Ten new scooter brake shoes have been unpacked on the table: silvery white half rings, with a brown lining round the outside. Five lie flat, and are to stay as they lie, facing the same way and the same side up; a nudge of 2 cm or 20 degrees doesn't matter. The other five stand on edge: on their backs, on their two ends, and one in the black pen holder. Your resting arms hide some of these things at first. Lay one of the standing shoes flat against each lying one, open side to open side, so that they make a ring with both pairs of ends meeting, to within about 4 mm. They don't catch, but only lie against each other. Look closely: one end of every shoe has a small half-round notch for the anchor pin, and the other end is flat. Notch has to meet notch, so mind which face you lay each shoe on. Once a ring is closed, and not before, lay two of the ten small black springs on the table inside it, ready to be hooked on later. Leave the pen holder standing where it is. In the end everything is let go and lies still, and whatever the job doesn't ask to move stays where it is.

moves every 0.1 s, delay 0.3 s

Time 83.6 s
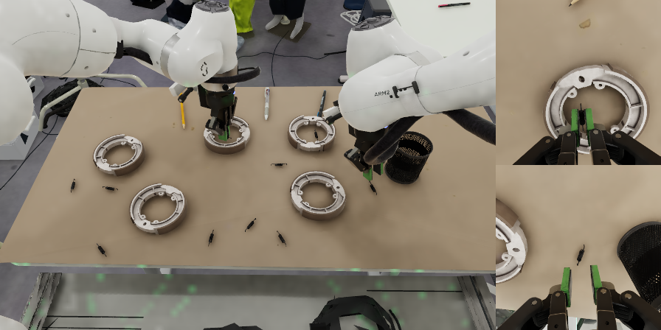C549 R570661386521597486584490553021e604540300 L481670425499600499538501593006e416561334

hold
hold
hold
hold
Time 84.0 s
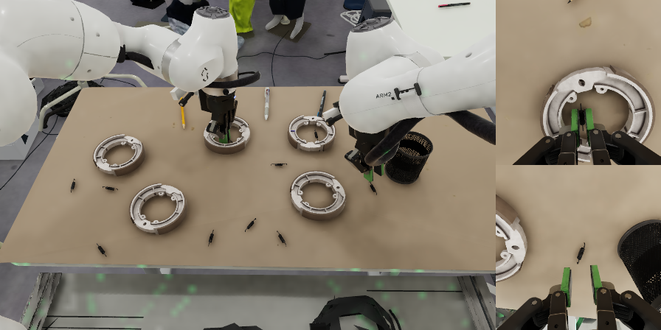C549 R570661386520597486584490553021e604540300 L481672425499600499538501593006e416561334

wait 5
R501503500500500500511 L500500500500499500515
R502505499500500500511 L500499500500499500515
R503512499500500500508 L500493500500500500515
R503517499 L500488500500500500507
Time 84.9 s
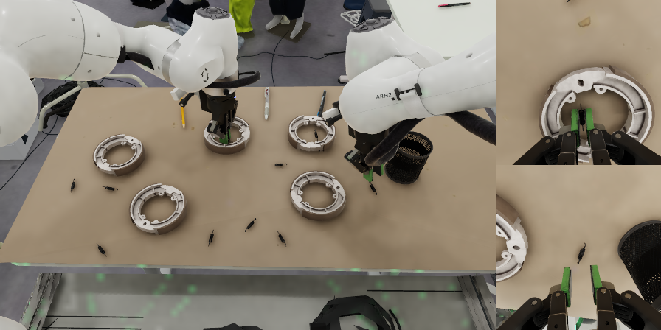C549 R569661386520597487584490553024e604540300 L481672425499600500537501593006e416561334

R503520500 L499479499
R502519500 L499476498
R502513500 L499475491500504500500
R502509500 L499477484499507500500
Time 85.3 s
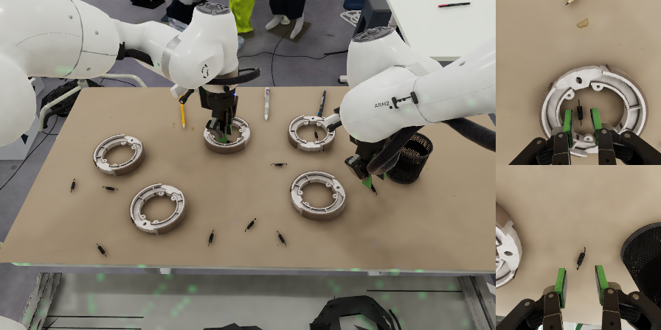C549 R571666385521597487584489553033e602540300 L481669425499600500537500593021e416560334

R500504500 L497486470499513499500
R500502501 L495493462500519499500
L494501448500525499500
L495502440500528500500
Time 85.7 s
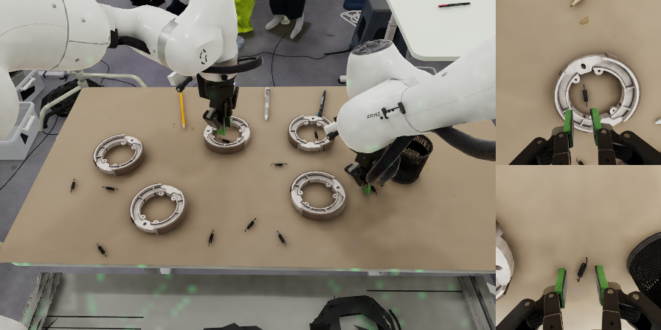C549 R571671385520597487584489553033e598541301 L481659421499600500545501589021e415556328

L494502435500531500500
L493502435500532499500
L492503434500532499500
L493503435500531499500
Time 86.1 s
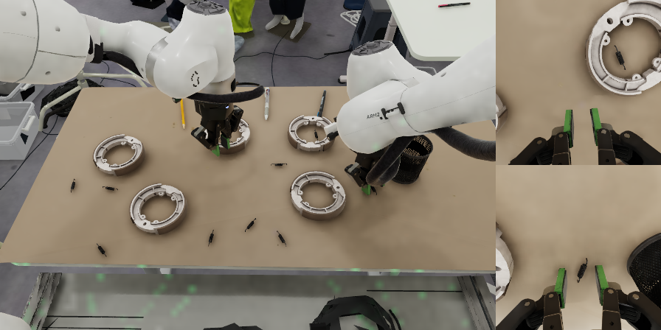C549 R571671385520597487584490553033e597541301 L481659400499600500575501566021e413547313

L494503436500530499500
L494502439500529499500
L494505450500524499500
L495508459500520499500
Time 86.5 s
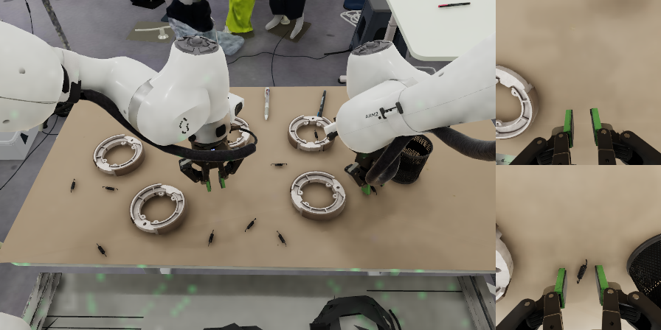C549 R571671385520597487584490553033e597541301 L480660373499600500597501523021e412541292

L497515474500513499500
L498519483500508499500
L498520493500504499500
L500520498
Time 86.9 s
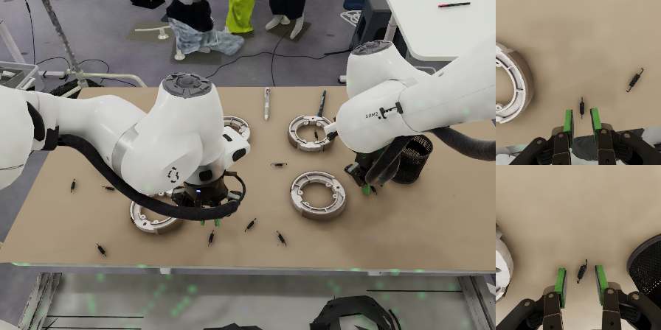C549 R571671385520597487584490553033e597541301 L479663354499600500599501488021e411539276

L501515501
L500511501
L499504500
hold
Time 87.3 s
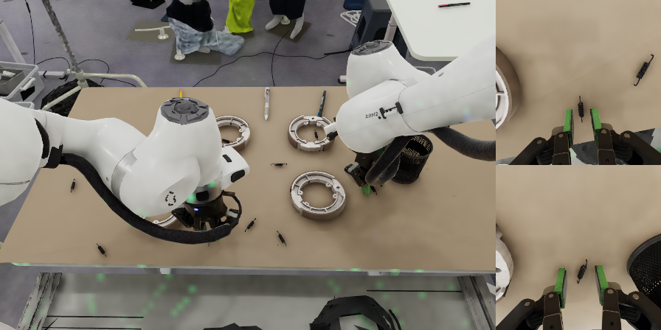C549 R571671385520597487584490553033e597541301 L479670350500600500598500483021e411539278

hold
hold
R500499500500500500467 L499500500500499500479
R500499500500500500467 L499500500500499500479
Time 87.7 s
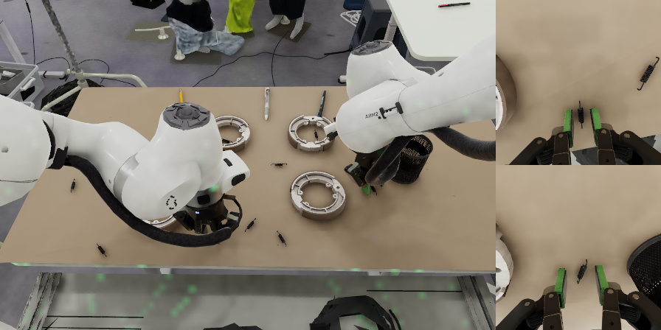C549 R571671385520597487584490553033e597541301 L479672350500600500598500483021e412539280

R500500500500500500471 L500500500500500500481
R500500499500500500481 L500500500500500500490
R500495500500500500491 L500497500500500500494
R500490499500500500495 L500495500500500500494
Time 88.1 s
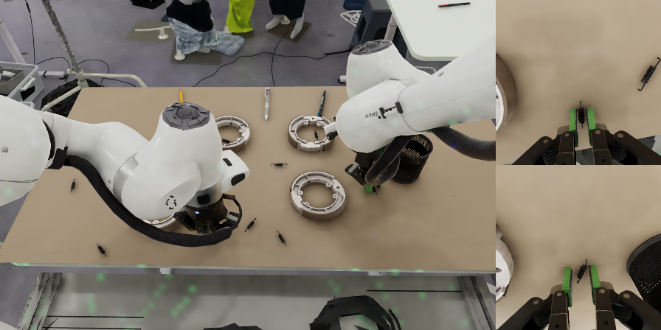C549 R571671385520597487584490553014e597541301 L478672351500600500599500483008e412539280

R496483506501502501495 L495490502500501500494
R492480511501504501495 L491487505499502500494
R483480524500507501495 L479483512499505500494
R475481532499510502495 L472482516499507500494
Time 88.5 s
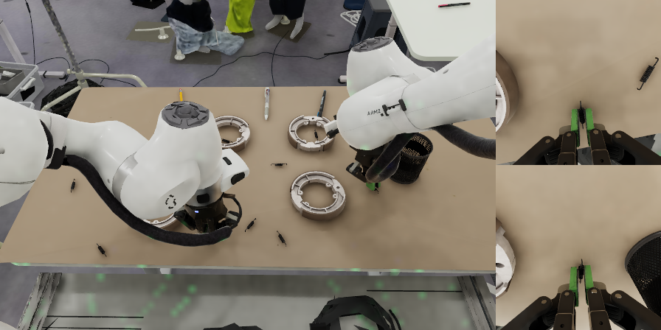C549 R571669385520597487584490553006e597541301 L478671351500600501599500483006e411539278

R466487547499513502495 L462483523499509500494
R461492552499515503495 L456485526499511500494
R459496558498516504495 L458493525500510500494
R458496557498516504495 L464499521500509500494
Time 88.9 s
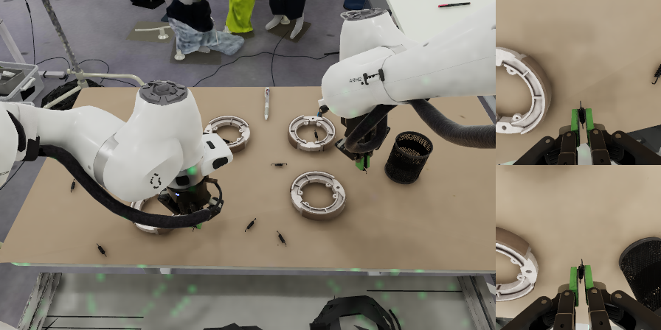C549 R563661396515598485591492542006e589544304 L469664356500600501597500475006e408539273

R464498550498515504495 L478510512500506500494
R469502542498512503495 L485516510500504500494
R479511530498509502495 L495522505
R485517523498507501495 L499522502
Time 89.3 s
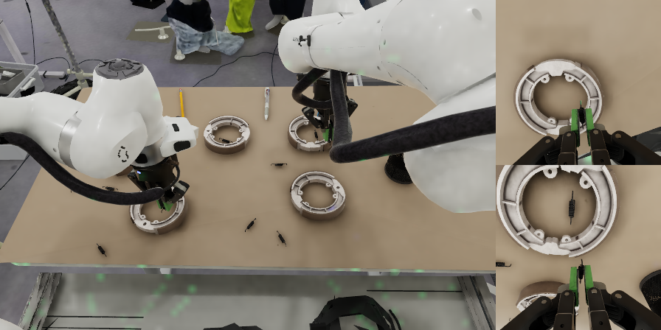C549 R546660417507598482598497520006e566558317 L453662365500600500593500462006e406539272

R492521511499504500495 L501516501
R496520504 L501512501
R500515500 L501505501
R501512501 L500503501
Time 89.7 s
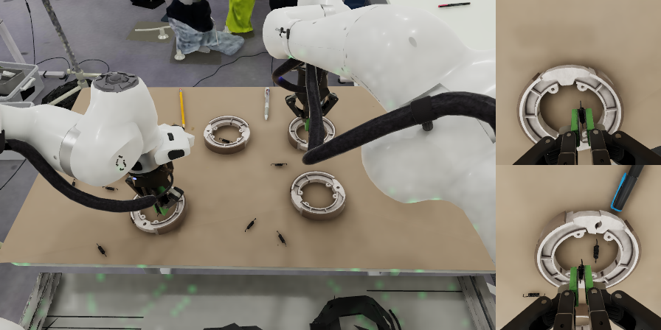C549 R537666429502598478600499508006e561570328 L450670366500600500591500460006e406539277

R501506502
R500502502
hold
hold
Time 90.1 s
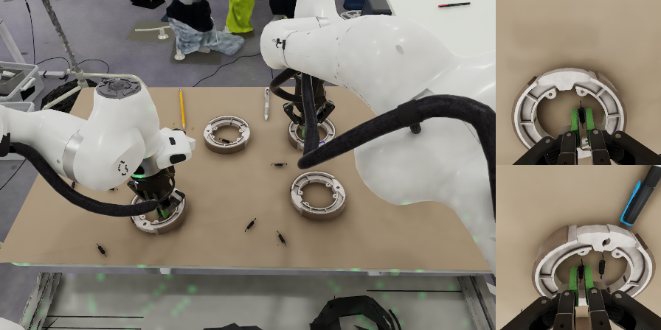C549 R537671428503598479600499507006e560572330 L450672366500600500592500460006e407539279

hold
hold
hold
hold
hold
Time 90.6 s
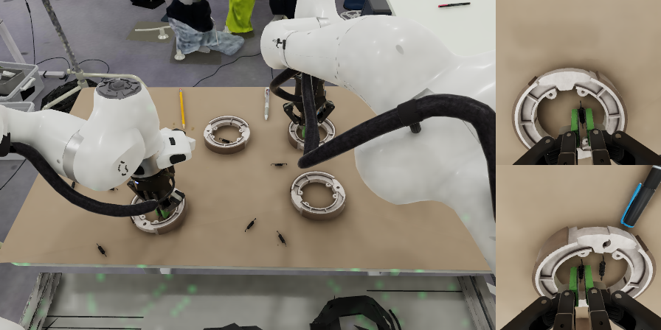C549 R537671429502598479600499507006e560572330 L450672366500600500592500460006e407539279

hold
R500501500500500500514 L500499500500500500515
R500501500500500500512 L500499500500500500515
R500495500500500500510 L500493500500500500515
R500487499 L499487499500500500507
R500477498 L499478499
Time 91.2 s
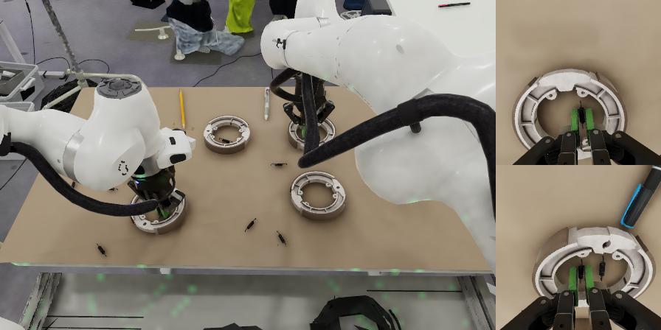C549 R537671429502598479600499507011e560572330 L450672367500600501592500460010e407539279

R501473498 L499475498499499499500
R499473496500496501500 L496476494499493499500
R497476493501491501500 L491478491498489500500
R494485488502484503500 L482486485498481501500
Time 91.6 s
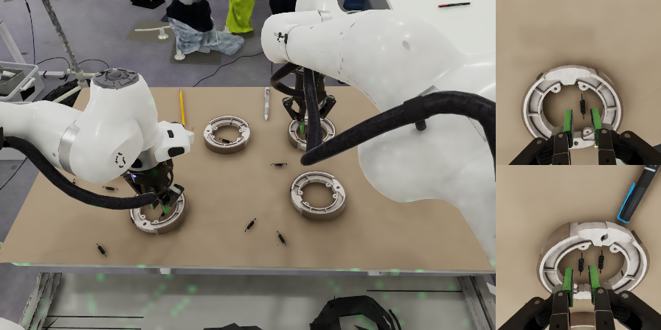C549 R536666429502598479600500507017e561571329 L450666367499600501592501460021e406539275

R490493485502479504500 L477494482498474501500
R488501482504472505500 L469502477498466502500
R486502480505466506500 L467503474497461503500
R483501476505463506500 L465501473497460504500
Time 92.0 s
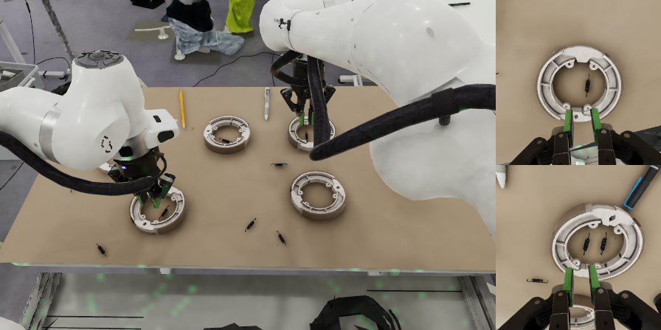C549 R534658427502598481597503525017e563566326 L445659363499600498598500482021e404540265

R484501476505463505500 L466501474498460504500
R485502478505463504500 L471505476499466504500
R484503477505462504500 L475509479499472503500
R485502478505463503500 L484515485499481502500
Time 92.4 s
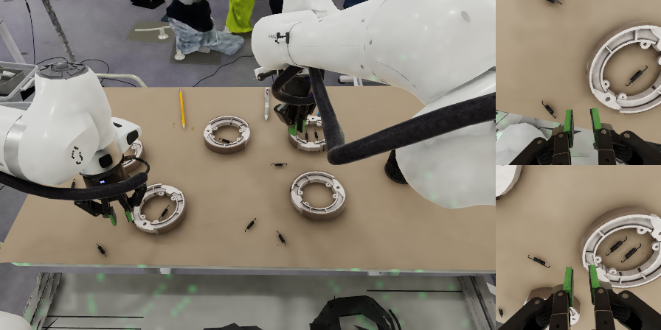C549 R527659419501599488572508569017e566558318 L431660353497600492592506539021e405544253

R486502479505465502500 L487518489499487501500
R488505482504471501500 L495520494500493501500
R490508485504476501500 L498521496
R495514491503484500500 L502516499
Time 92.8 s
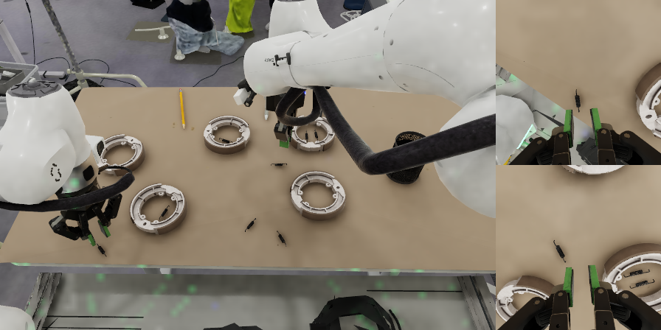C549 R519660410500600495524505597017e571553312 L421664344496599489571511569021e408547245

R497518493502490500500 L501511499
R499519497500495500500 L501504500
R500519499 L501502499
R501514500 L502501500
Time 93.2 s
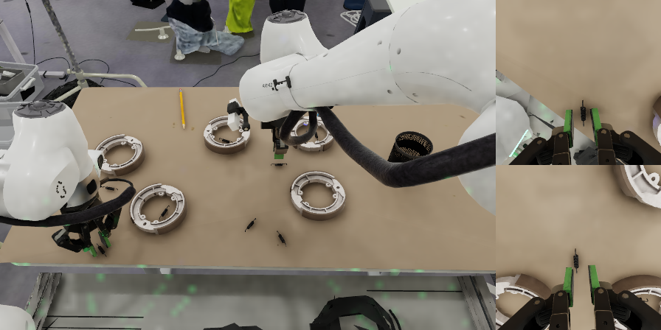C549 R515664404500600500493500600017e572551310 L420671343495599488568512572021e409546248

R500509499
R499503499 Le504501498
Le504502498
hold
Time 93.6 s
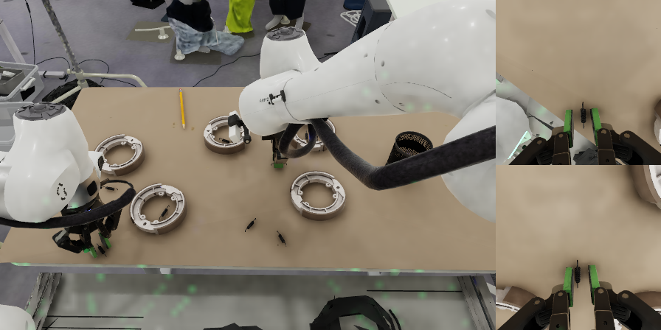C549 R515671404500600500491500600017e570553311 L420672343495599488568512572021e409546248

hold
hold
hold
hold
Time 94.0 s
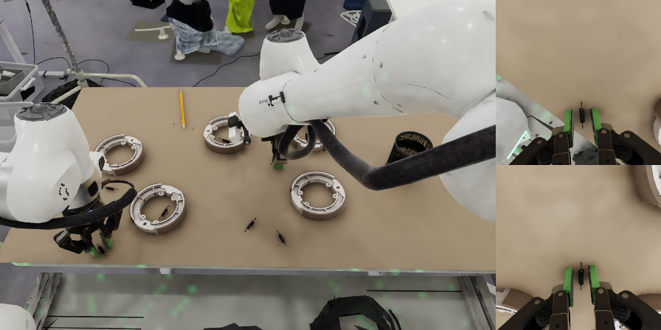C549 R515672404500600500491500600017e570553312 L421672343496599489568511572021e410546248

hold
R501500499500500500483 L500500499500500500479
R501500499500500500483 L500500500500500500479
R501500499500500500487 L500500500500500500481
R500500499500500500494 L500500500500500500490
R500497499500500500494 L500498500500500500494
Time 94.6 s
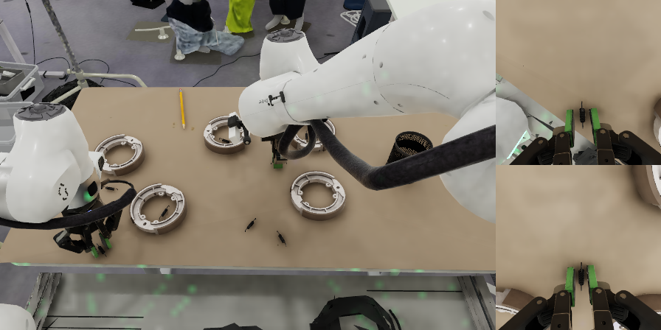C549 R515672404499600500491500600010e570553312 L421672343496599489568511572014e410546248

R500495499500500500494 L500495500500500500494
R503487497500499500494 L501488501500503499494
R505481495500498499494 L502483503500506499495
R513476485500495499494 L506479507501513498495
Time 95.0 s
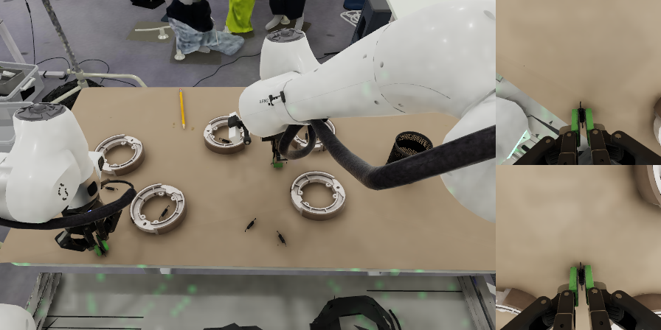C549 R515672404499600500491500600006e570552311 L421672343496599489568511572006e410546247

R519477478500494500494 L510479511501519498495
R528482467501492500494 L517482518501526497495
R533485463501490500494 L520486523501532496495
R531496463501491500494 L526493529502535496495
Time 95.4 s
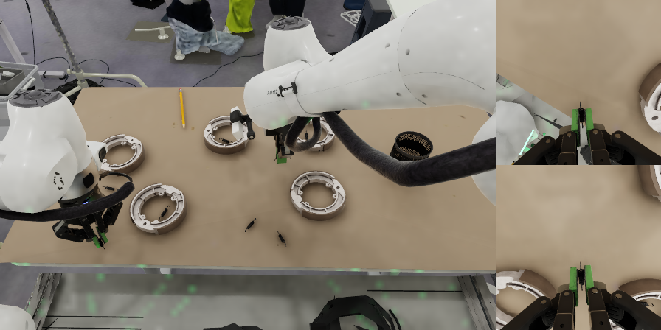C549 R518664400500600499486501599006e577549308 L423665345496599491579509561006e408547245

R528503468501492500494 L527497531502536496495
R520515480501494500494 L528500531502536497495
R513519486501497500494 L526500531502534498495
R505521496 L521504526502528499495
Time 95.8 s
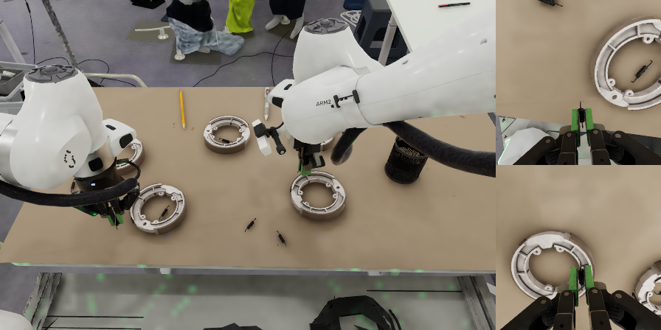C549 R531660386500600499473501596006e593541299 L432659355498600495598503517006e405544253

R501521500 L518507521502523499495
R498517503 L511514514501515499495
R498513502 L506519511501509499495
R499504501 L502523505501504500495
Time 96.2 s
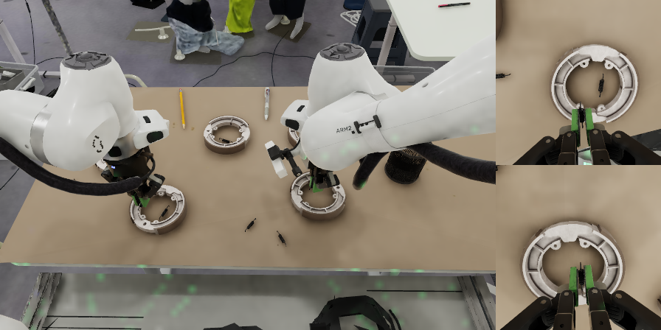C549 R536667380500600500469500595006e596540297 L442660366499600499596500471006e404540268

L500522503
L499517501
L500511502
L500505502
